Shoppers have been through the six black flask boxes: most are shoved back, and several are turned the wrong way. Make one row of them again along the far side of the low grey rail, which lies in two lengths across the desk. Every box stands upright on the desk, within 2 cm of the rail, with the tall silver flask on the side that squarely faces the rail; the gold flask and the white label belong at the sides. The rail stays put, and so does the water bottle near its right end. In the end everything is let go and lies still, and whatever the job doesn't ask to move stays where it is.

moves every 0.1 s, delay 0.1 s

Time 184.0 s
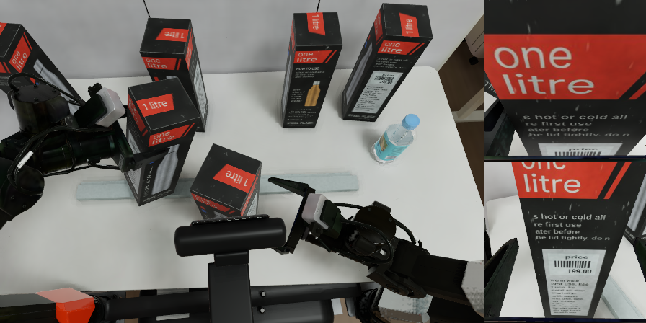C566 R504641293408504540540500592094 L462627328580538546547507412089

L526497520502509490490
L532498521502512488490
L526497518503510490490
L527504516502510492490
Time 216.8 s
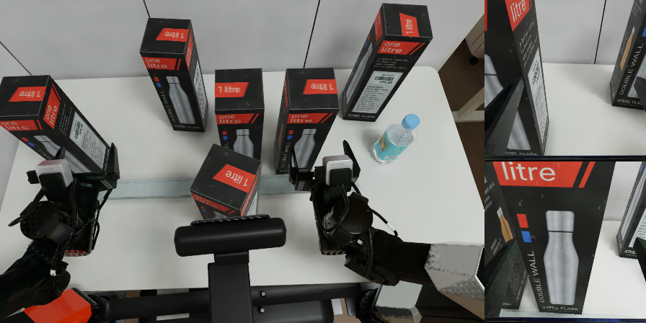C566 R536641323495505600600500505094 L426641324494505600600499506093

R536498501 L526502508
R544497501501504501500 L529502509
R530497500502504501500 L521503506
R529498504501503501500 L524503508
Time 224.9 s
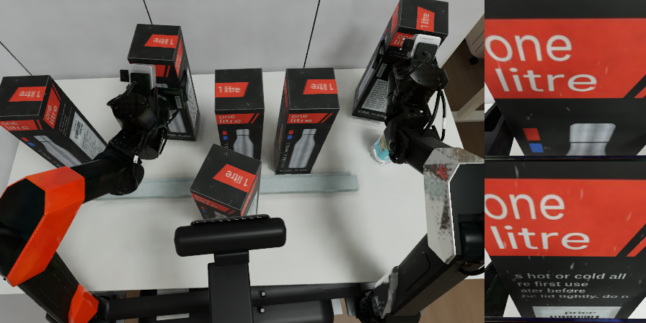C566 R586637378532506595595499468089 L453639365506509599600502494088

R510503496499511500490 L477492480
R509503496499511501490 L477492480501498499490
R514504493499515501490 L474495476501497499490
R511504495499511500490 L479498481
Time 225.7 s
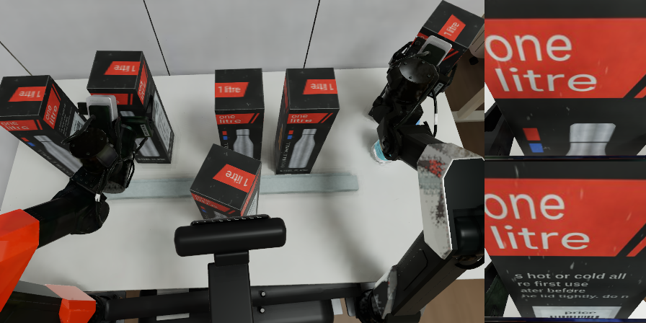C566 R599637372567505574574499433089 L438639348500510600600502499088

R507507495499510501490 L480499482
R505507495499508500490 L484500486501498499490
R504507496498507500490 L487500489
R503506496498506500490 L489500491500498500490
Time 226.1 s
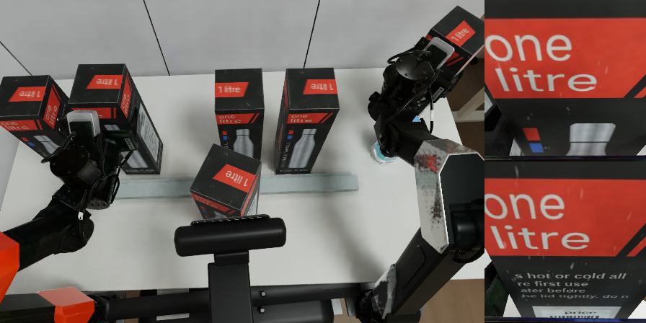C566 R602637369576505565565500424089 L432639342499509600600501501088

R502506498498504500490 L492501494
R500509500 L496504497
R499512501 L497509500
R499514501 L498511501
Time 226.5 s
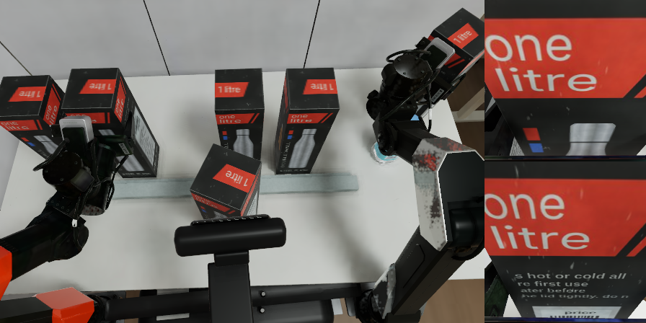C566 R602638369578504562562501421089 L431639340498509600600501502088

R499515500 L499512501
R499514500 L500513502
R499511500498500500514 L500510502499500500514
R499508501498500500506 L500507502499500500507
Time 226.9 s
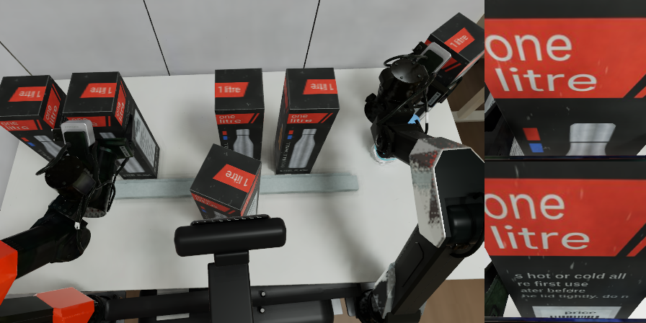C566 R602641369578504562562500421090 L430641340498508600600500502089

R499507500 L499506502498499501505
R499514501494500500500 L499515501495500503500
R499518501493500500500 L500517501495500503500
R499518501493500500500 L500517501495500503500
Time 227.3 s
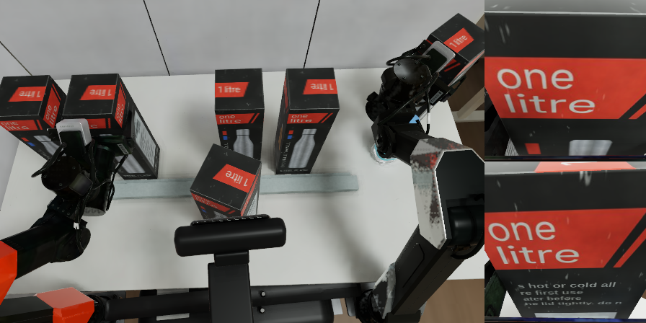C566 R602638369579502562562504421094 L430638340498504600600498502093

R499513501495499500500 L500514501495500502500
R499509501496499500500 L500510501497500501500
R500505501 L500505501
R500502501 L500503501
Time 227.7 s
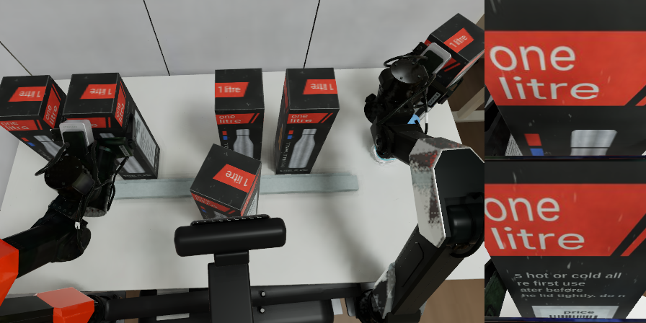C566 R602641369579505562562500421094 L430641340497507600600500503093

hold
hold
hold
R496500497 L501500496501500500500
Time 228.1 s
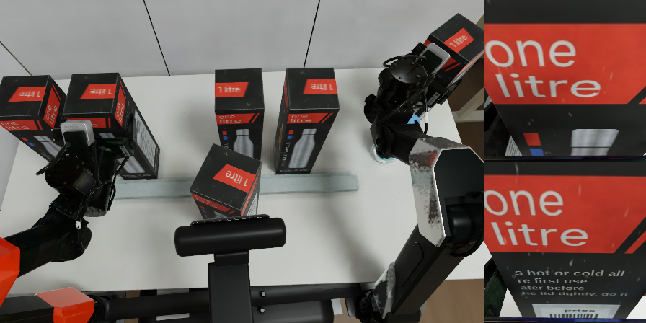C566 R602641369578505562562500422094 L430641341498508600600500502093

R493500494 L502500492503500500500
R490500493 L502500490
R491499492 L502500489
R490498492 L501498489
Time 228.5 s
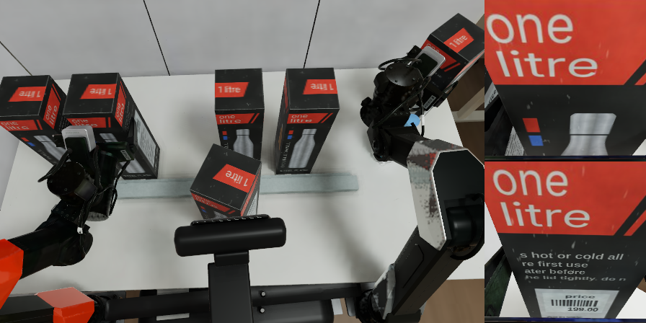C566 R599642367578506562563499422094 L430642338497506600600500503093

R490499492 L501496488
R490498492 L501496488
R491499492 L501497488
R491498492 L501497489
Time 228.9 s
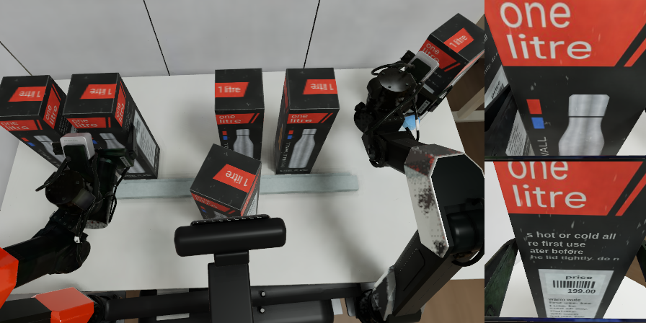C566 R596642364578506562563499422094 L430642335497506600600499503093

R490499492 L501497488
R490499492 L501498488
R490499492 L501498488
R497499491501497500500 L500498488
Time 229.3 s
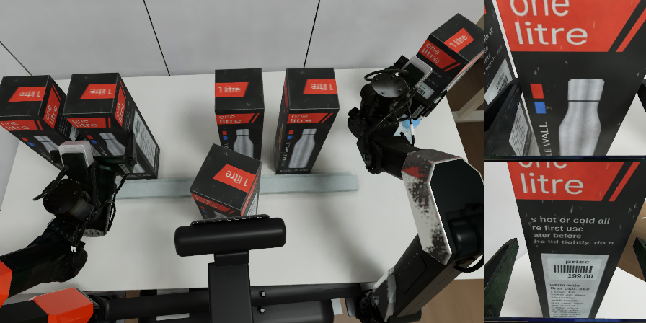C566 R592642361578506562563499422094 L431642331497506600600499503093

R503498490501494500500 L500497488
R508498489501490500500 L500497487
R511498488500488500500 L500497485
R514499487500486499500 L502497483501502500500
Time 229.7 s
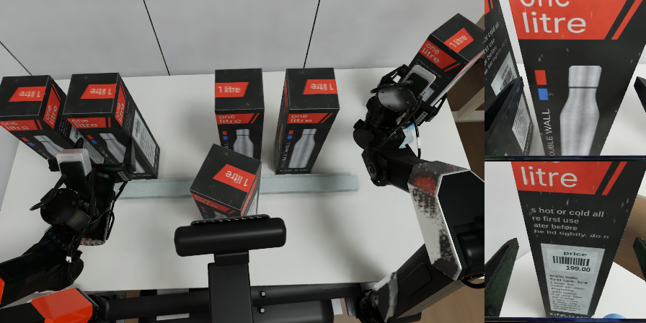C566 R593642359567506574574500433094 L430642327497506600600500503093

R515498488500485499500 L504497481501504500500
R516499488500485500500 L511497474501508499500
R516498489500484500500 L516497467501511499500
R515498491501486499500 L523496464501513499500
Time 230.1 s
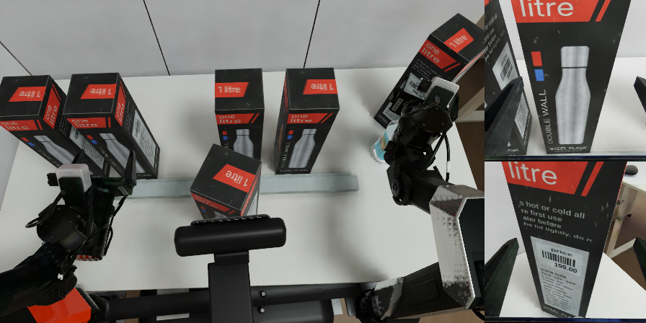C566 R596642356545506589589501455094 L434642319503506600600501497093

R515498492501488499500 L527495465501513499500
R512499494500492499500 L524496474501511499500
R513499495500492499500 L526498475501511499500
R511499496500487499500 L527499473501509499500
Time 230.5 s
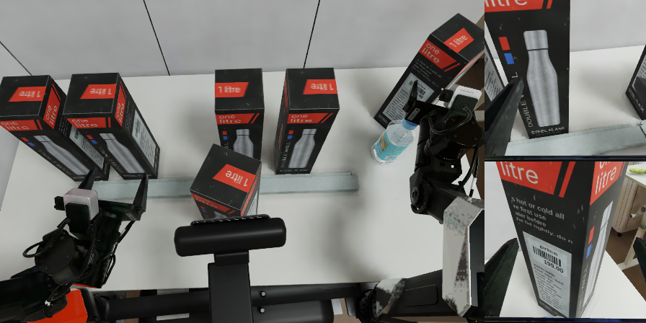C566 R599642355528505596596501472094 L442641309514505599599500486093

R512499495500492499500 L524500478500508500500
R514499496500492499500 L528502477499509501500
R511499498500486499500 L530501475500508501500
R513500498500492499500 L525501480500508501500
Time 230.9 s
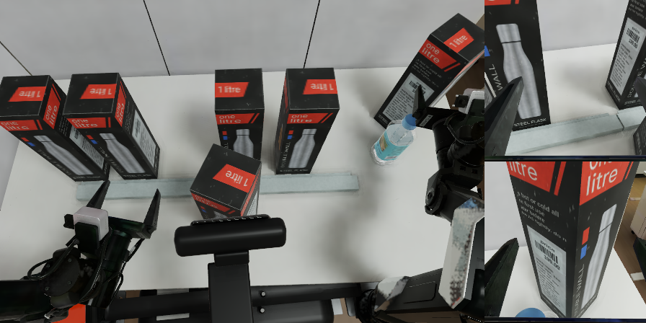C566 R601642354508506599600501492094 L450641301521505598598499479093

R514500499500491499500 L527503479500508501500
R510498500501485499500 L529501477500506501500
R513499499501491499500 L525502481500506501500
R514500500500491500500 L527503480500506502500
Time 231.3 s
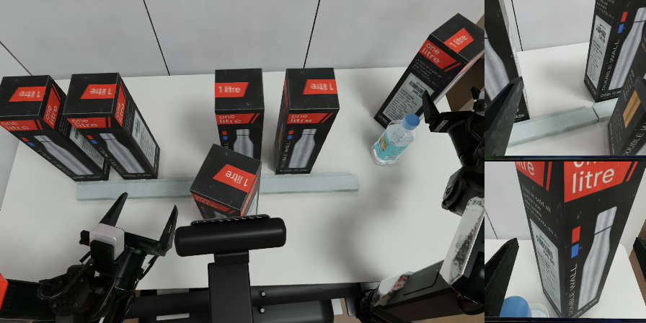C566 R605642354493506600600500507094 L459641294529505596596499471093

R511499501500485500500 L529502477500506501500
R513499501500490499500 L525502481500505501500
R514501502500490499500 L526503481500505502500
R511499502500485499500 L529502479500505502500
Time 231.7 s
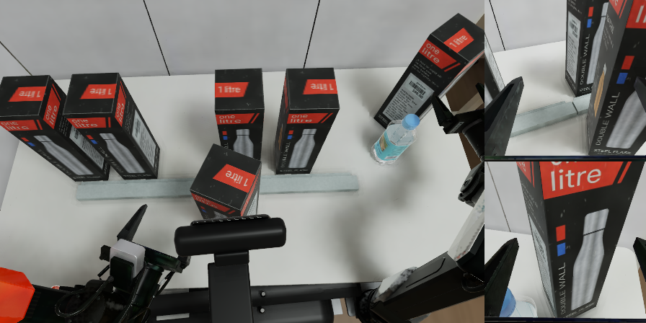C566 R606642354472505596596500528094 L468641288534505594594499466093

R512500503500490500500 L525501482501505501500
R512500503500492500500 L523502483501504501500
R508499502501490499500 L521503484500503501500
R509499503501492499500 L521503485500503501500
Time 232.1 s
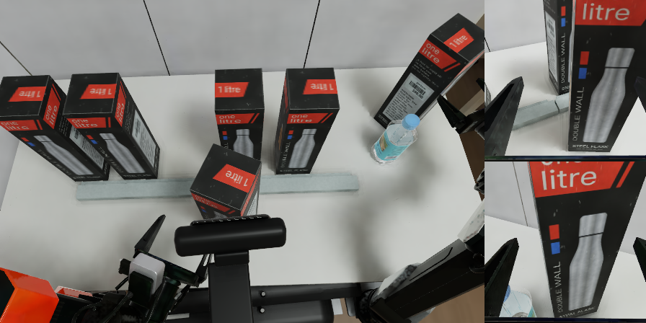C566 R609642355457505590590500544094 L476641283538505592592499462093

R508501502500493500500 L517502488
R506499501500496500500 L511502492
R508499503500494499500 L509501496
R507499504500489499500 L507500499
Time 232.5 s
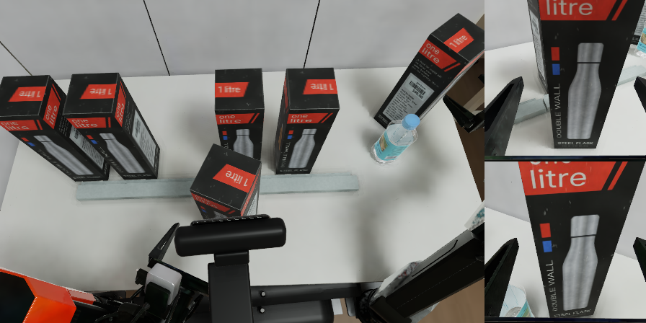C566 R610641356447505585585500553094 L481641280540505592592499460093

R510500505500489500500 L507500500
R509501504500495500500 L505500501
R503501503501498499500 L504500503
R497499502 L503500505
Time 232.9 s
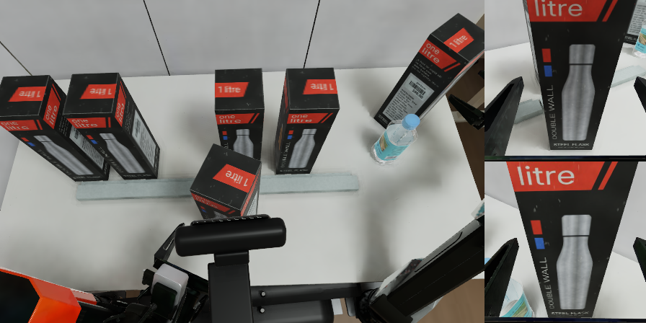C566 R612642357439506579579501561094 L483641281540505592592500460093

R494499503501498499500 L503499507
R495499503 L502499506
R497499502 L500499503
hold
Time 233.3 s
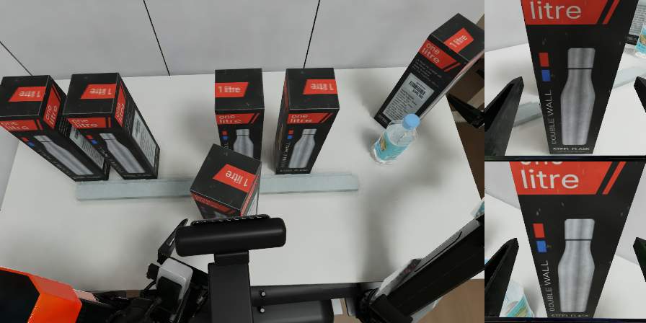C566 R611642358438505578579500562094 L484642282540505592592500460093

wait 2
R499499502 L502499504
R497499504 L505499508
R496500505 L506499511
R497499506 L505499512
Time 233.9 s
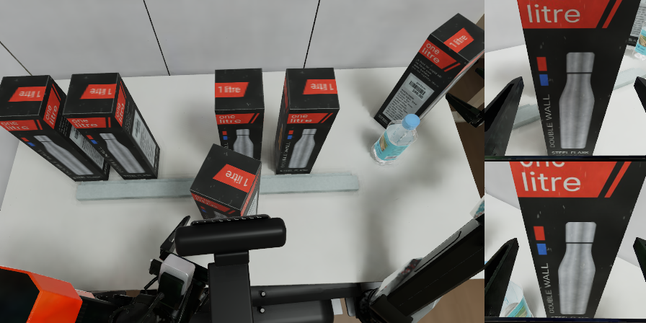C566 R610642359438505578578500562094 L485641285540505591592500460093

R497499505 L503500510
R497500505 L502500508
R496501506 L502500506
R495500508 L502500506
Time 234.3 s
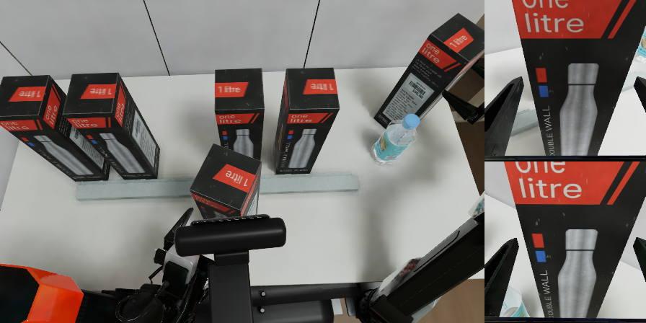C566 R609642361438505578578499562094 L486641288540505592592500460093

R493500510 L503500506
R492500511 L503500506
R491500511 L504501510
R491501511 L505501514
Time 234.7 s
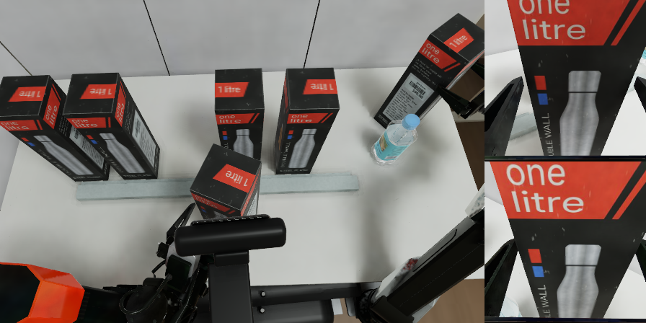C566 R606641364438505578578499562094 L488641290540505591591499460093

R491501511 L506501516
R491501512 L506500517
R494500509 L507501517
R496500507 L507501517
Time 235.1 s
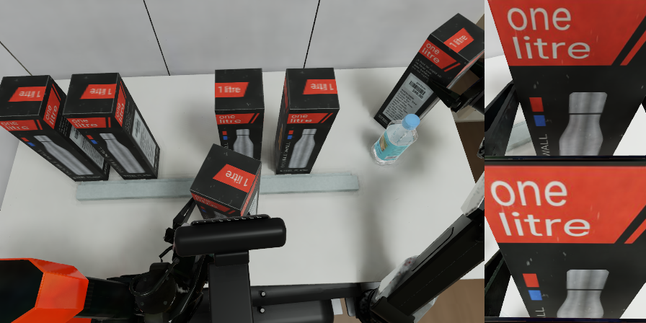C566 R603641368438505578578500562094 L490641296540505591591499460093

R499500505 L505501513
R499501504 L504502508
R500501502500500500480 L503501504500499501481
R500501501500500500480 L502501501500499501481
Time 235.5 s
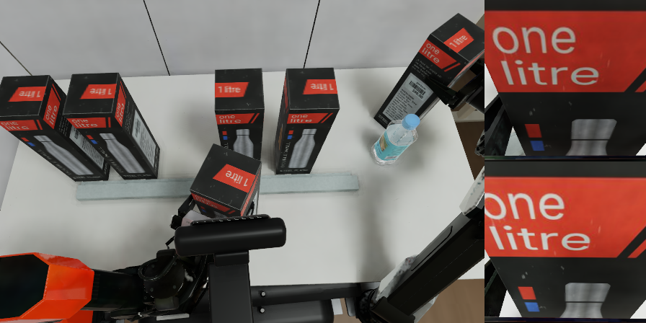C566 R602641369438505578578499562088 L491641299540505592592500460088

R500501501500500500487 L501501500500499500487
R500501501500500500487 L501501500500500500487
R500501501500500500487 L500501500500500501487
R500490501 L500490500
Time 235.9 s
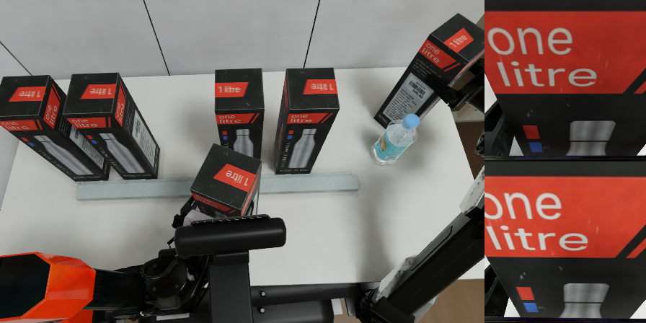C566 R602641369438505578578500562088 L491641299539505592592500461088

R500479500 L500479500
R499480499 L499481500
R498483498503500498490 L497485500500500496490
R499486498504500498490 L497486500500500495490
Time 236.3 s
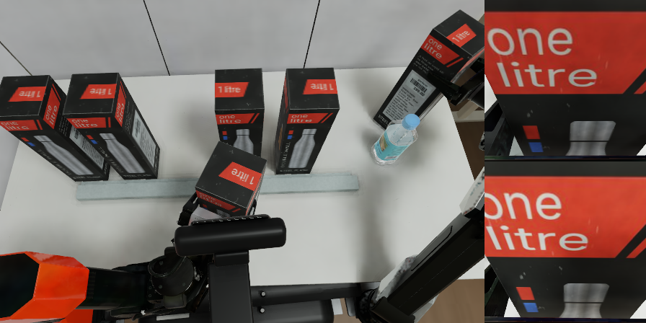C566 R603640370438507578578504562088 L492640300539508592592505461088

R499488498503500498490 L498488500500500495490
R499489498503500497490 L498487500500500495490
R499489498503500497490 L498487500501500495490
R499489498503500498490 L498490500501500496490
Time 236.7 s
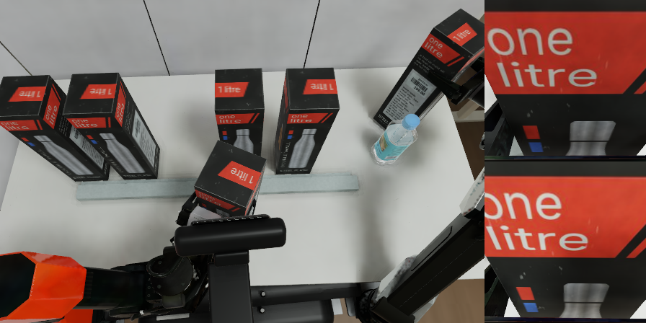C566 R602639370438506578578503562088 L492638300539507592592503461088

R499493499 L499495499
R500498499
hold
hold
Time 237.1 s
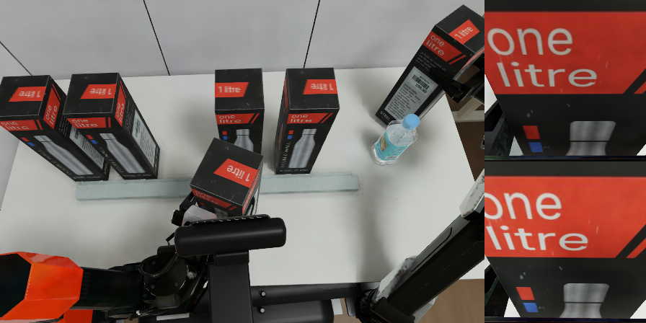C566 R602637370438506578578501562088 L492637299539506592592501461088

hold
R493499505500501500490 L491500498500497500490
R486500509500502500490 L481500496500494499490
R473500511500504500490 L472495497500492499490
R464501510500505500490 L468490499500490499490
R469499506500503500490 L474490500500492499490
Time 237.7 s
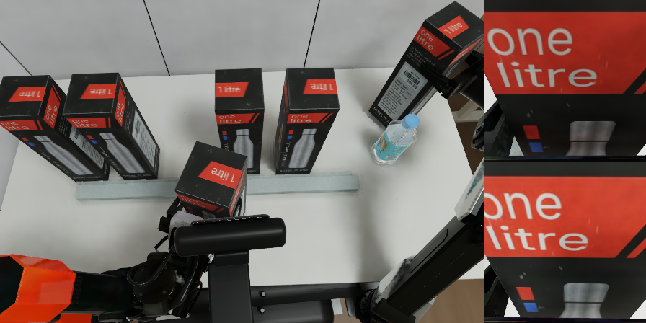C566 R595637373444506582583502556088 L482636299527506596596502472088

R469498500501504500490 L480491503500494499490
R467499497501508499490 L482493507500494500490
R461500494501508499490 L480495511500492500490
R469498495501503500490 L486497509500494500490
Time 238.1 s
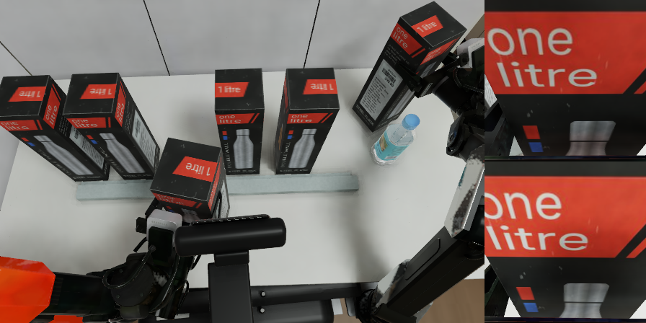C566 R583638373452507588588501548088 L475633300519505598598501481088

R472498491501505500490 L487499516500494500490
R473499487501511500490 L485501523500493501490
R468498484501509500490 L484501526500491501490
R466495481502507500490 L486500532500492500490
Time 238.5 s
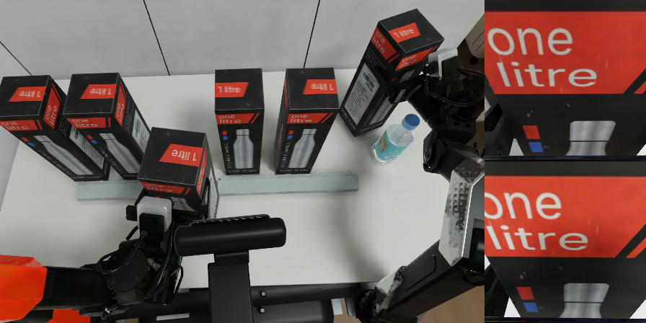C566 R573638368463507593593501537088 L469632306510505599599501490088

R472496479502509499490 L490500537500493500490
R473497477501508500490 L489501540500492501490
R476496476502508500490 L491503541499493501490
R480496475502508500490 L494504542499494502490
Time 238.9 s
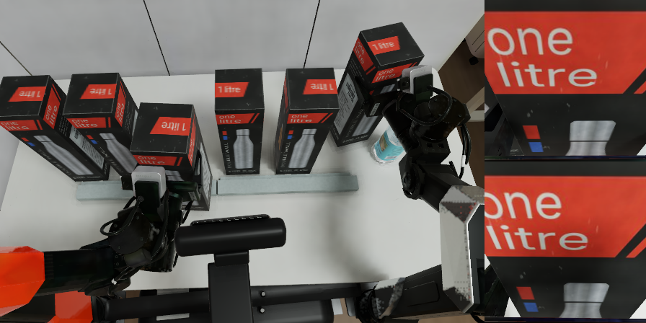C566 R565638360478508597597500522088 L466632319505505600600500495088

R482496475502508500490 L494504541499495502490
R484497475502508500490 L493504541500495501490
R486500474502507500490 L493505542500495501490
R489501479501505500490 L494504535499495501490
